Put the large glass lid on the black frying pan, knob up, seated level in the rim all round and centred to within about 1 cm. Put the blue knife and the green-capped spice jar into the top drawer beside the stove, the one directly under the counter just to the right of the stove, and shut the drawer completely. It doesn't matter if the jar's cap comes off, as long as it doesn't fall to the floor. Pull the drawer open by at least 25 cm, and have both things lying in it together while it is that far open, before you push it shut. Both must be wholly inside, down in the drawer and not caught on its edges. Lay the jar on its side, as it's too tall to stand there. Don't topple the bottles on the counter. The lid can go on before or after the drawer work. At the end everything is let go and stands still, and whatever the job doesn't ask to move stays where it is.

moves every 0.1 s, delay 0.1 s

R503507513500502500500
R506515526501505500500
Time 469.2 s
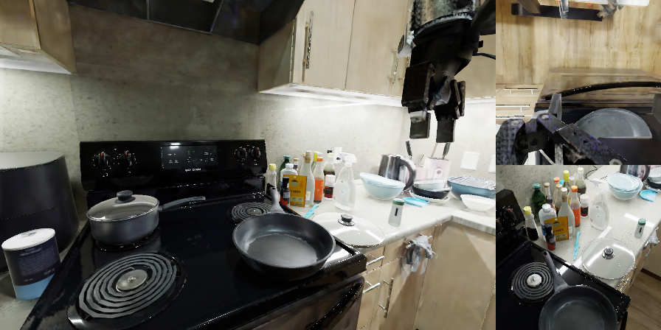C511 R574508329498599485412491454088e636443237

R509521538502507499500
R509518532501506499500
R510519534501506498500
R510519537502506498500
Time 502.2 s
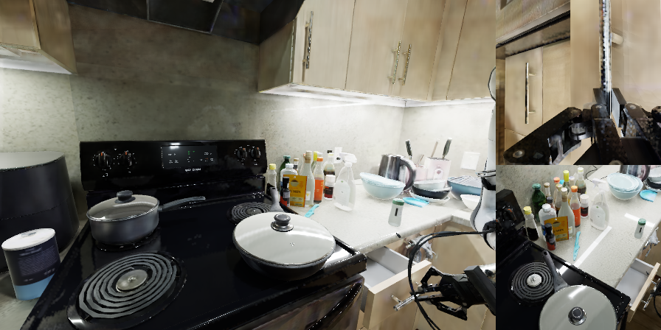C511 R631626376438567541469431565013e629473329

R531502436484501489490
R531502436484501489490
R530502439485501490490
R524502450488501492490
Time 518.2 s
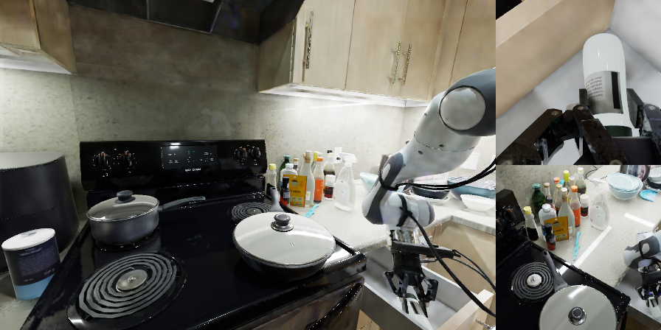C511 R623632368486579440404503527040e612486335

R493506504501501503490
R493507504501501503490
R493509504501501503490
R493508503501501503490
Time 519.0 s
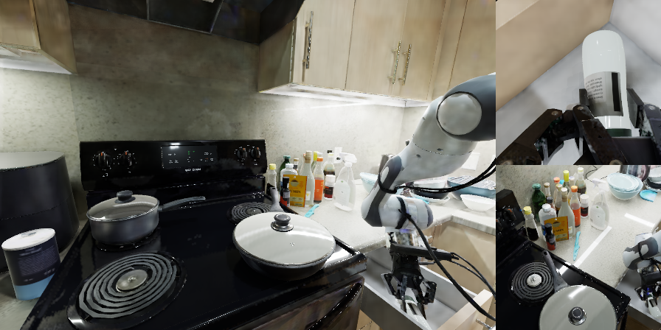C511 R623634369486579440404503527040e612488336

R493502502501501503490
R494501502
R495501502
R497500502
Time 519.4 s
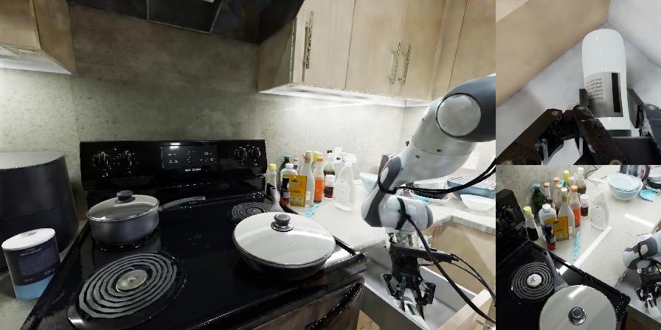C511 R622635369484579441404501527040e612489336

R498500501
hold
hold
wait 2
R501499500500500500519
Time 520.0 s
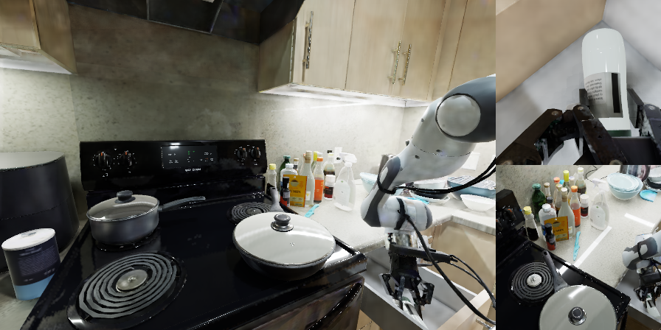C511 R621635369483579441404500528040e612489337

R501499500500500500519
R501499500500500500519
R501499500500500500511
hold
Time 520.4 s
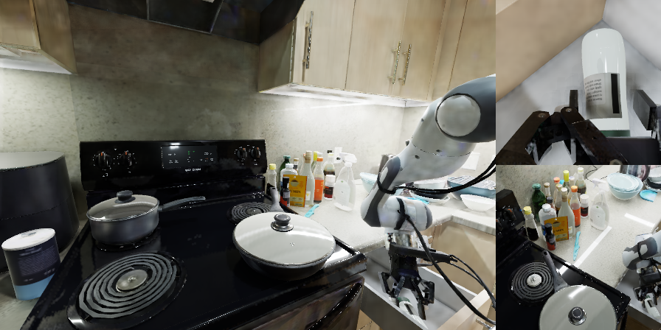C511 R621635370483579441404500528059e612489337

hold
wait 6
R503478508
R506456517
R510435520503502498500
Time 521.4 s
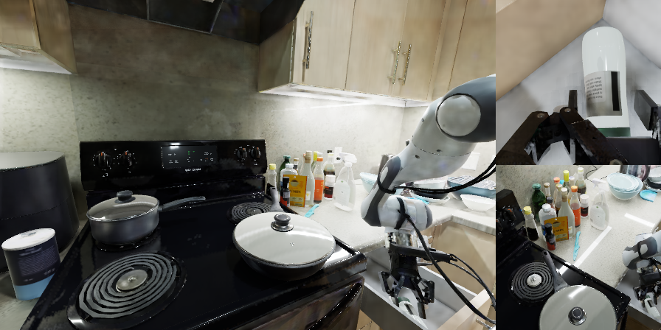C511 R621633372483580442404499528059e612486335

R513420518505503497500
R515413511509504495500
R514411502512505493500
R507416503515507492500
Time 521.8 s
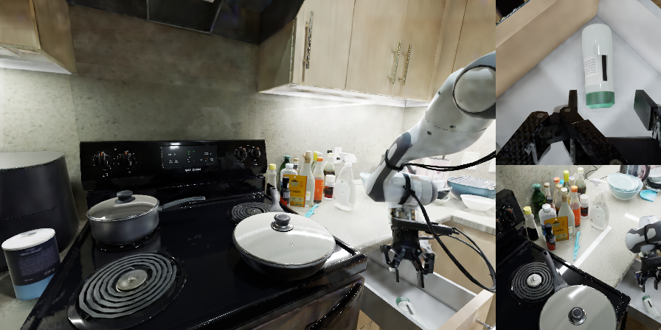C511 R626615381483584449405498530059e614477330

R500422510518508491500
R490442517517507491500
R483460522515506492500
R480476525513506492500
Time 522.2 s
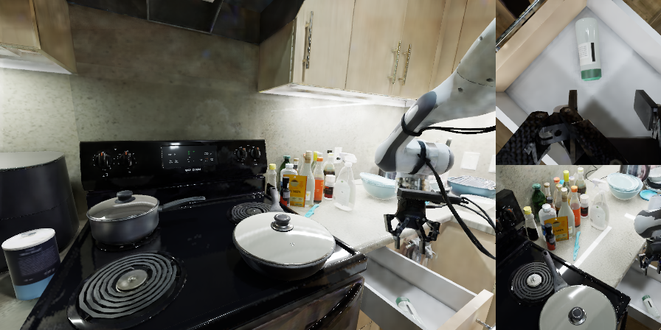C511 R626591391486594469407498537059e614461317

R486489516509504493500
R487495519508504494500
R486497524508504494500
R483496532509505494500
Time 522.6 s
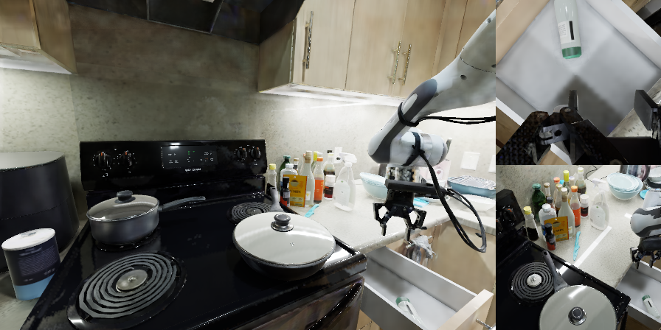C511 R621589399489597479408498540059e612458314

R484496526507504495500
R482497530507504495500
R481499534508504494500
R479500541510504494500
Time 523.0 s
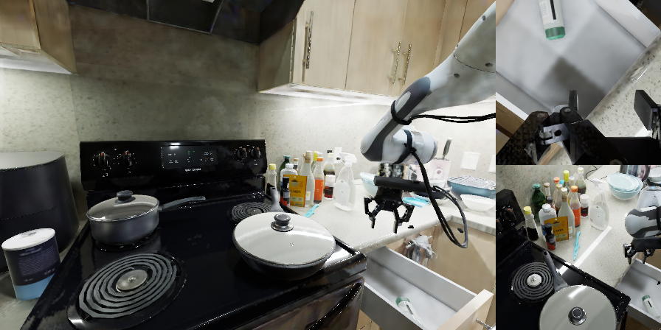C511 R616586408492599488410498543059e610459314

R483501532507503495500
R482502533507504495500
R482501537508504494500
R479500543510505494500
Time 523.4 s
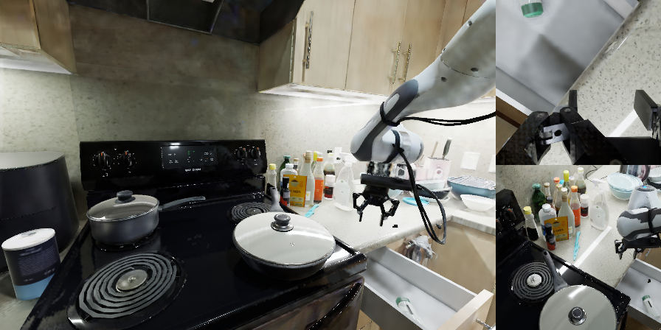C511 R611585418495600497411497546059e607461316

R483501533507504494500
R482501534507504494500
R482501538508504494500
R480499544510504493500
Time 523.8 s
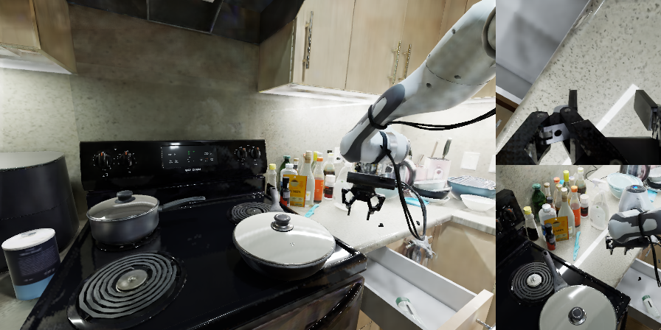C511 R606585427498600505413496548059e604464318

R485500534508503494500
R484501536508503494500
R483500538509504494500
R481499544510505493500
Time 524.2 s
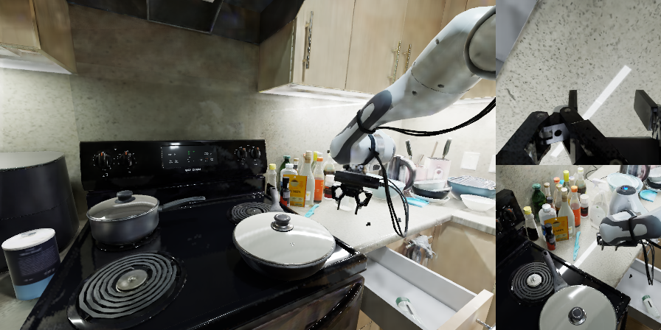C511 R600583438501599515414494551059e600469321

R485500535508504494500
R484500537508503494500
R483500541509504493500
R481498546511504493500
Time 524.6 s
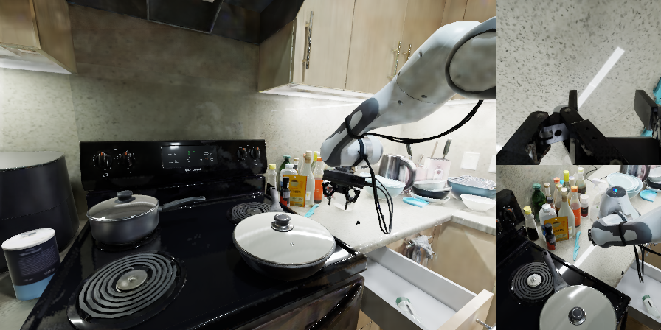C511 R595583447505597522415492553059e597473323

R484500537509503494500
R483502539509503493500
R482503542510504493500
R481502546511504493500
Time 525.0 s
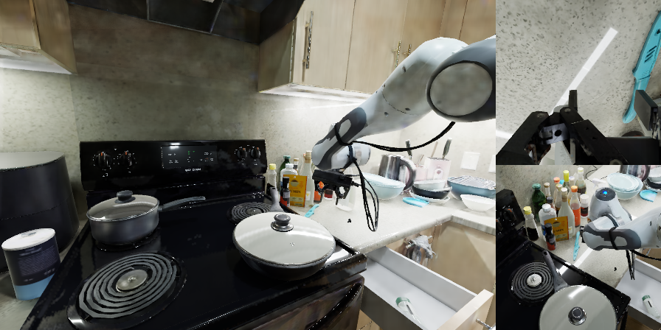C511 R590582458510595531417491555059e593481327

R483503539510504494500
R486508534509503494500
R490511530508503494500
R492512528508503495500
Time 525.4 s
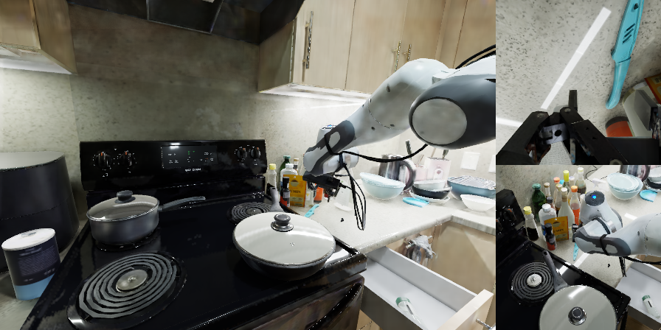C511 R586583467514592537418489557059e591489330

R493512525507502495500
R493510522506502495500
R494508519505501496500
R494505517505501496500
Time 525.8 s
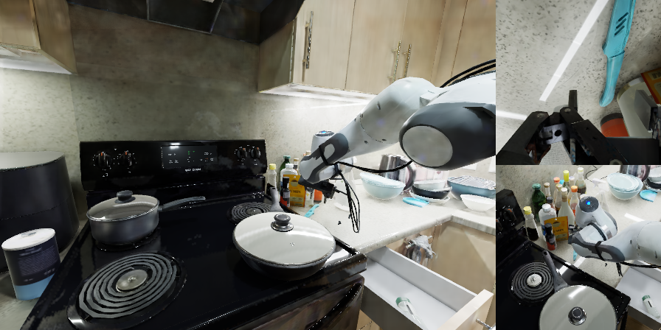C511 R585586472517589542419488558059e590496332

R495504515505501497500
R495504515505501497500
R496505514505501497500
R496504512504501497500
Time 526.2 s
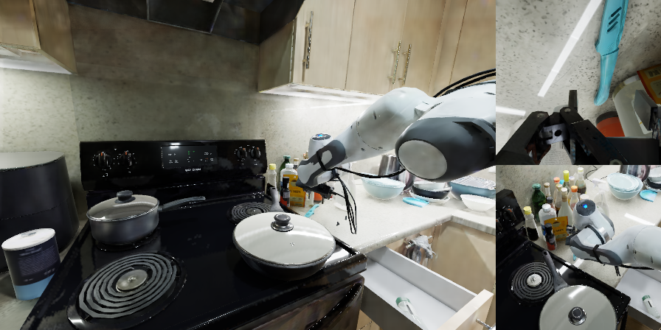C511 R584588475519588544420488558059e589501333

R497502509503501497500
R498500507502500498500
R498499506
R499499505
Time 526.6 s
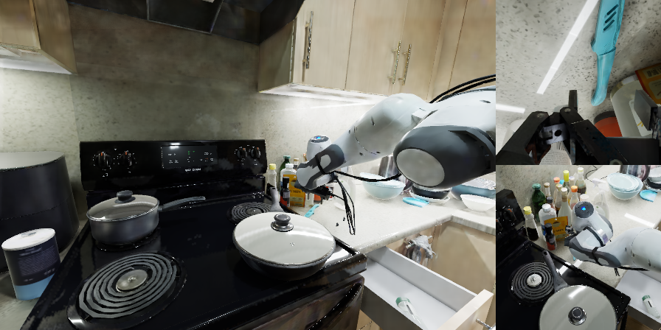C511 R583589476519587545420487558059e589503334

R499499504
R499500503
R499501502
hold
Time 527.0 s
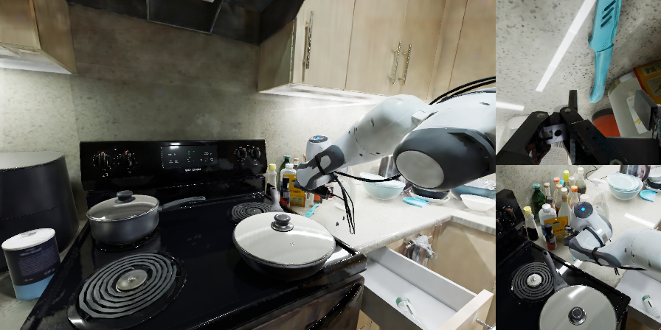C511 R583588477520586546419488558059e589504334

hold
hold
hold
hold
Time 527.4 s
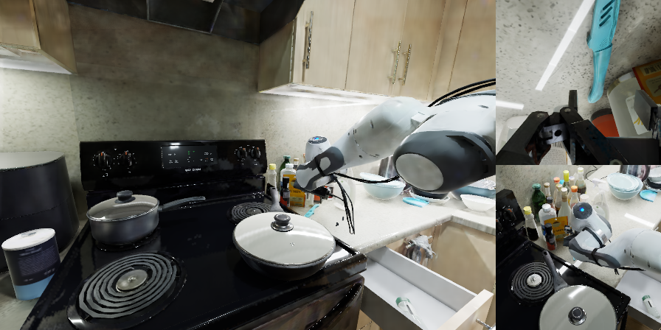C511 R583589478520586547419488558059e589505335

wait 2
R500503500500501500490
R500505501500500500490
R500507502500500500493
R500508503
R500509505
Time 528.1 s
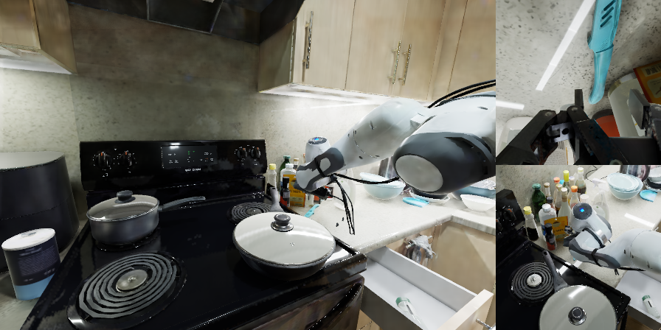C511 R583589478521586547419488558048e590505335

R499508505
R499509505
R499509505
R498508505
